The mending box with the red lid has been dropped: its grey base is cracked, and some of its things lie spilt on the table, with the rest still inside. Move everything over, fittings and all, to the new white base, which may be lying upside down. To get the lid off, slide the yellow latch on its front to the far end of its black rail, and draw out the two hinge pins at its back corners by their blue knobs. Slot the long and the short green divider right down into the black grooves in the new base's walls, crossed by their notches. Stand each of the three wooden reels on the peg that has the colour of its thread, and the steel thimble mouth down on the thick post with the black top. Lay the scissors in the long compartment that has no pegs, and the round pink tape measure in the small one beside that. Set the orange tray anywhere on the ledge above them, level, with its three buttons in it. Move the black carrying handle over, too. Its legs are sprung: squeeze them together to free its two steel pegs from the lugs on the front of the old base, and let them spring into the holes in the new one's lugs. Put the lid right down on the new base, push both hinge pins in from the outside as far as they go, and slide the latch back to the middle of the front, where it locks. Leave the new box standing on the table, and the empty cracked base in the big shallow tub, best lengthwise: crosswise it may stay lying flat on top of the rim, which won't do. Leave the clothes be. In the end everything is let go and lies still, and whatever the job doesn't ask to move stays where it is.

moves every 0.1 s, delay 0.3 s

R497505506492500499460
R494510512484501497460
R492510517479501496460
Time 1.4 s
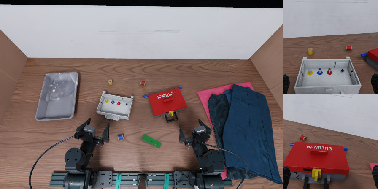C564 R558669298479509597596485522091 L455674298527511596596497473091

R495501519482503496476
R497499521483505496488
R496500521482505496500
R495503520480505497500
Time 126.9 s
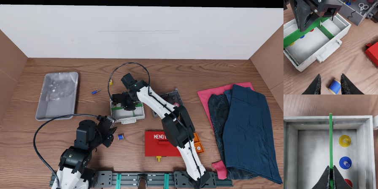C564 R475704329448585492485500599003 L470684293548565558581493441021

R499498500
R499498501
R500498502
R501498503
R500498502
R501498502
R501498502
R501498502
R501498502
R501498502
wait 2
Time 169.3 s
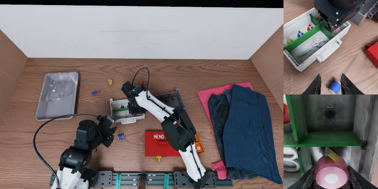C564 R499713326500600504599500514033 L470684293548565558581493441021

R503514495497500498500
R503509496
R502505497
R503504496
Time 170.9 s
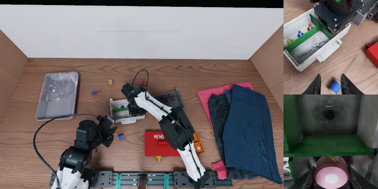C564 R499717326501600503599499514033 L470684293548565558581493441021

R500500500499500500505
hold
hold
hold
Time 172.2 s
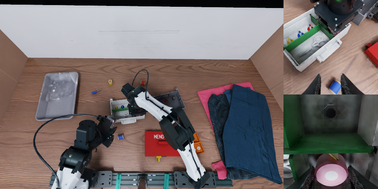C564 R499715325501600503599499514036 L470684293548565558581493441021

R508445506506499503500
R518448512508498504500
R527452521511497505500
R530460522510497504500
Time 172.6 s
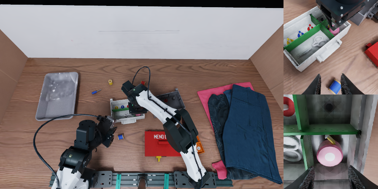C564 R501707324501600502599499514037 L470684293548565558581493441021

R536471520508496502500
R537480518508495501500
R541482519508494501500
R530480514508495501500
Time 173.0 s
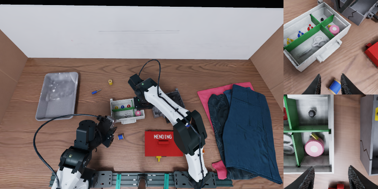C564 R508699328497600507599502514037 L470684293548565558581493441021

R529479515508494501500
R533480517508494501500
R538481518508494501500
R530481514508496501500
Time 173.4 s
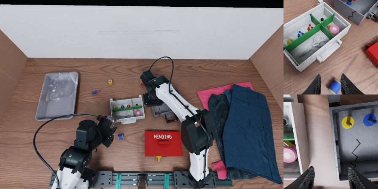C564 R519699333497600509599501515037 L470684293548565558581493441021

R529480514508495501500
R531480515508494501500
R536481518509494501500
R529481514508495501500
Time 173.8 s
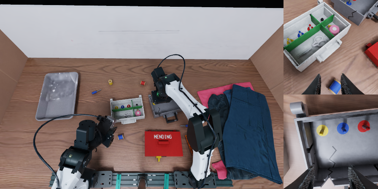C564 R531698338497599512599501516037 L470684293548565558581493441021

R528483513508494501500
R529485514508494501500
R531486515508494501500
R528485513508495501500
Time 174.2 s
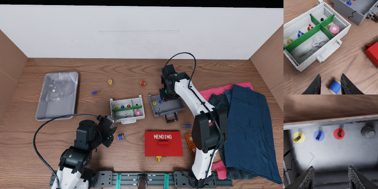C564 R541699342497599515598500517037 L470684293548565558581493441021

R518492509506495501500
R509497506505494501500
R506500505504495501500
R506501504503496501500
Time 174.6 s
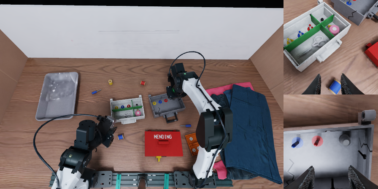C564 R551699346497598519598499519037 L470684293548565558581493441021

R507502504502497501500
R506503503502498501500
R505506503
R505507502
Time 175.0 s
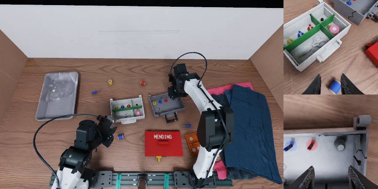C564 R553701348496598521597499522037 L470684293548565558581493441021

R505508502
R504506501
R503503501
R502501501
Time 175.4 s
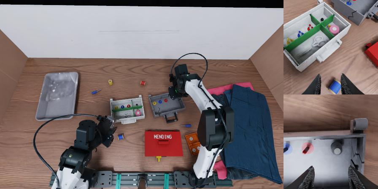C564 R554703349496597522597499522037 L470684293548565558581493441021

R502499501
R502499501
R502499501
R502498500
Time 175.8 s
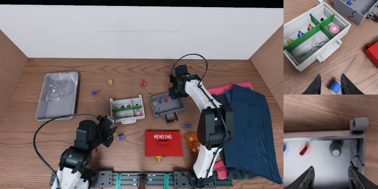C564 R554704349496598522597499522037 L470684293548565558581493441021

R501498500
R500497500
R499497501
R500497501
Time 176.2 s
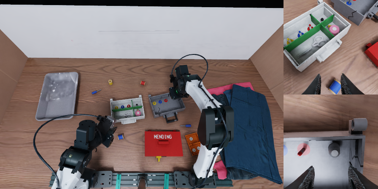C564 R555705349495598522597499523037 L470684293548565558581493441021

R500497501
R500497501
R500497501
R501500501
R502503502500499500500
R503506502
R503508502
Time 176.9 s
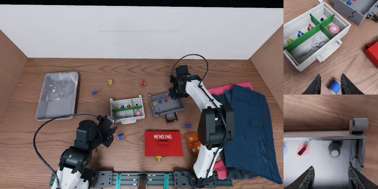C564 R554705349495597522597500524037 L470684293548565558581493441021

R502511502
R502514500497500499500
R501514498496500499500
R501513498496500499500
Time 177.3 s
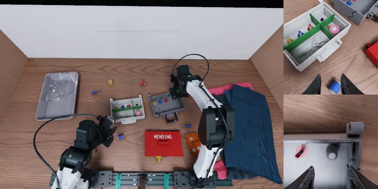C564 R555705350495597524597499524037 L470684293548565558581493441021

R501510498
R501508499
R501508499
R501508499
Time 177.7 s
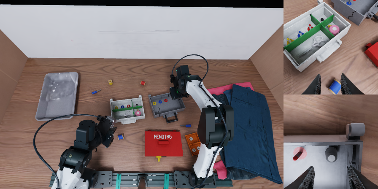C564 R555706350495597523597499525037 L470684293548565558581493441021

R501506499
R501502500
hold
R501499502
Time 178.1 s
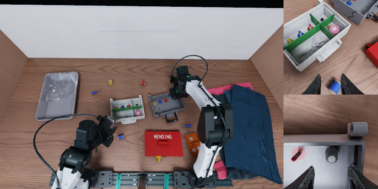C564 R555708350495598521597500525037 L470684293548565558581493441021

R500498502
R500498502
R500498501
hold
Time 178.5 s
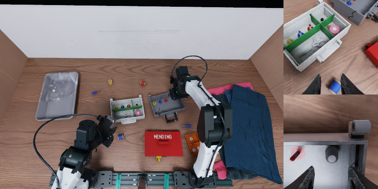C564 R556709350495598520597500525037 L470684293548565558581493441021

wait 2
R500505501
R500510501499500500500
R500511501
R500510502
R500508503
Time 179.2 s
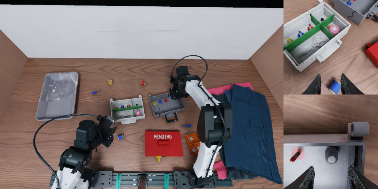C564 R556709350495598520597500525037 L470684293548565558581493441021

R500507503500500500500
R500509501
R500511501
R500510502
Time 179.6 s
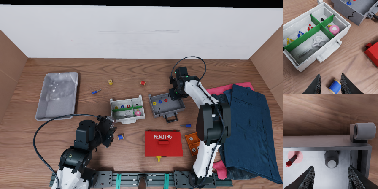C564 R556711350495598519597500525037 L470684293548565558581493441021

R500510502499500500500
R500511500
R500508501
R500503501
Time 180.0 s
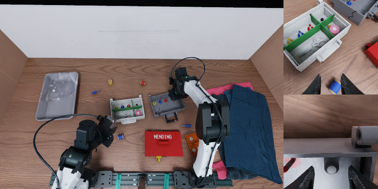C564 R556714350495598518597500525037 L470684293548565558581493441021

R500501502
R500501502
R500501502
R500501502
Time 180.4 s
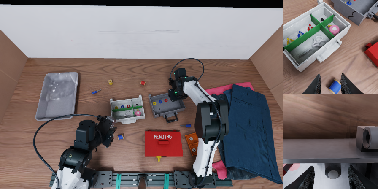C564 R555716350495598517597501525037 L470684293548565558581493441021

R500501502
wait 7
R501500500500500499473
R501500500500500499473
R500500500500500500488
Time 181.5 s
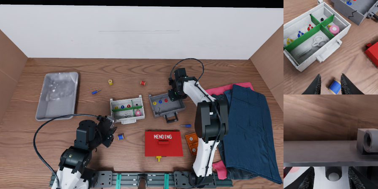C564 R555716351495598517597501525037 L470684293548565558581493441021

R500500500500500500494
R500500500500500500494
R500499500500500500494
R500492502502500500504
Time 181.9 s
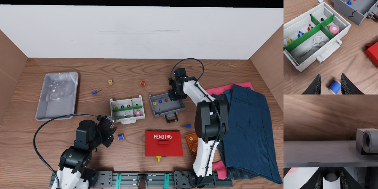C564 R555716351495598517597500525017 L470684293548565558581493441021

R499485505504500501500
R499479505505500501500
R499472506507500501500
R499466506507500501500
R499460506508500501500
R499456506508500501500
R499456505508500501500
R499457503508500501500
R499459502508500501500
R492460494504500501500
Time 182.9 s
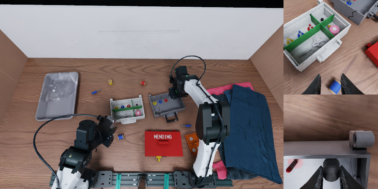C564 R555710352495598521597500525017 L470684293548565558581493441021

R484461487500501501500
R472466488
R459470491503502502500
R455474491503503502500
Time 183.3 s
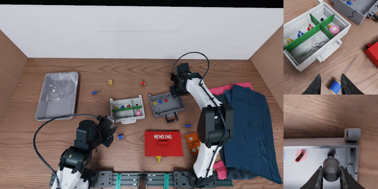C564 R555703351495597522597499525017 L470684293548565558581493441021

R456477490503505502500
R457480490503506502500
R458483489502506502500
R457485489502506502500
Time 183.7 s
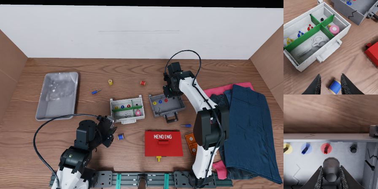C564 R544699349495598520597500526017 L470684293548565558581493441021

R457488489502506502500
R459492488500506502500
R459496487499506502500
R458500488498506501500
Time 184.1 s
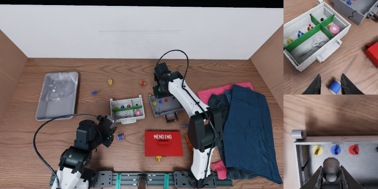C564 R528696346494597523597500524017 L470684293548565558581493441021

R459502487498506501500
R459505487498506501500
R461508487498507501500
R464509488498507500500
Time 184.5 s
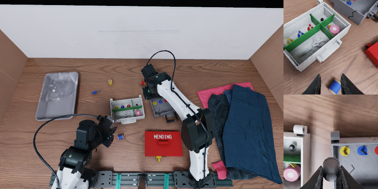C564 R515695344493597523597502523017 L470684293548565558581493441021

R475507490498506500500
R485511493498505500500
R492513495499505499500
R494515496499504499500
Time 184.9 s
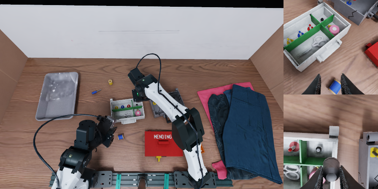C564 R502698341493597522598503520017 L470684293548565558581493441021

R493515495499503499500
R494515493
R495515492498502499500
R497515491497502498500
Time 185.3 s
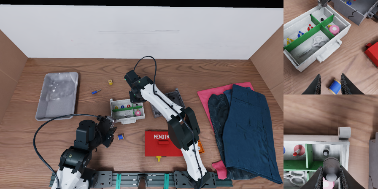C564 R499702342493597522599503517017 L470684293548565558581493441021

R498516490497501498500
R497517490497501498500
R498514490497501498500
R499512490497501498500
